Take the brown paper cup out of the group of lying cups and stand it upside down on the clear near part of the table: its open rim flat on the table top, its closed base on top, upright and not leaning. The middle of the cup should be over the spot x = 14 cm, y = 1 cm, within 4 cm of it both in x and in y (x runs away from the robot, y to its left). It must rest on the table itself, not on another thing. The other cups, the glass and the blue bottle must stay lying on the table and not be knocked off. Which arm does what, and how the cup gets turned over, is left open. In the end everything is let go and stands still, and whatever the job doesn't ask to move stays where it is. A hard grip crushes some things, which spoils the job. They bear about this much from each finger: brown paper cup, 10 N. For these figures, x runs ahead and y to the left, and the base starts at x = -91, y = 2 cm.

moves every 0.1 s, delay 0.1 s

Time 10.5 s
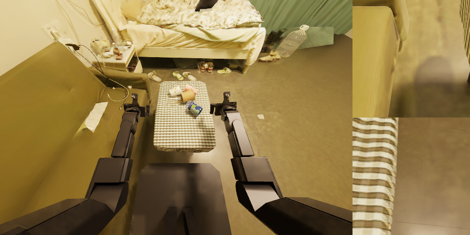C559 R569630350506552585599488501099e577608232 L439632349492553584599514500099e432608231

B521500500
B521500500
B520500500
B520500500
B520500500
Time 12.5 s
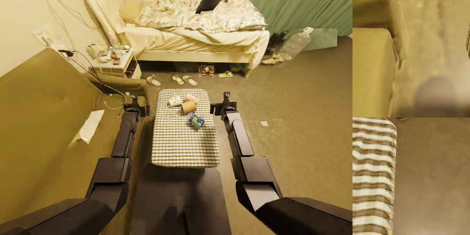C559 R569630350506552585599488501099e577608232 L439632349492553584599514500099e432608231

B516500500
B511500500
B506500500
hold
hold
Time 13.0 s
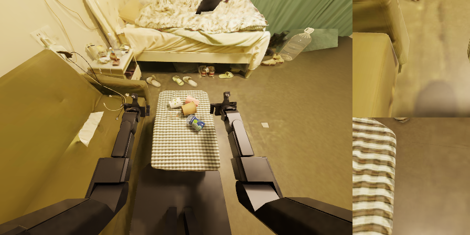C559 R569630350506552585599488501099e578608232 L439632349492553584599514500099e432608231

hold
R496494500497495497500
R493489500495490494500
R487478502493483488500
R482471505491479485500
R474467509492476484500
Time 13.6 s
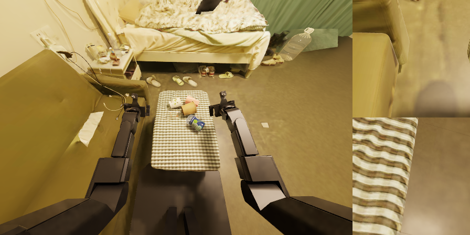C559 R563629348496566575594477524099e584605237 L439632349492553584599514500099e432608231

R471471508491476484500
R470480505490476484500
R470483505490476485500
R470487505489477485500
R471491506488477484500
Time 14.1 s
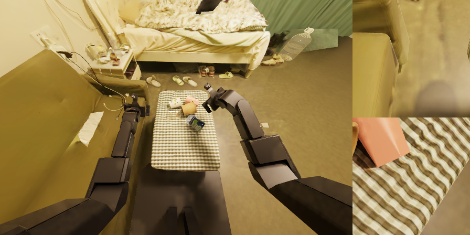C559 R546619349487582556566465566099e590597256 L439632349492553584599514500099e432608231

R471495505487477484500
R470498505488478484500
R467501505487478485500
R460503503486476486500
R462506504487477485500e477464551
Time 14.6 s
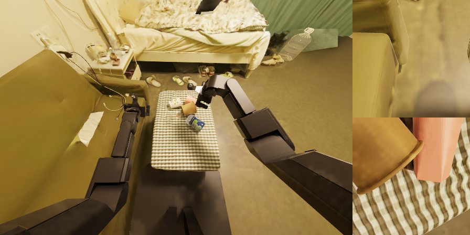C559 R532618349494595531523471593099e585585278 L439632349492553584599514500099e432608231

R466508504487478485500e475459551
R474515504486476482500
R473520504486477483500
R481525502487482485500
R492526501489485486500e461463529
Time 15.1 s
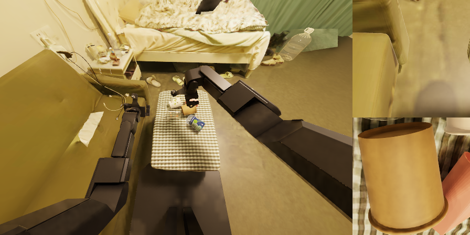C559 R516624350510599511477492597099e571569298 L439632349492553584599514500099e432608231

R504523501493493491500e479472519
R512517506499498493500
R506510502
R502504499
R498500499
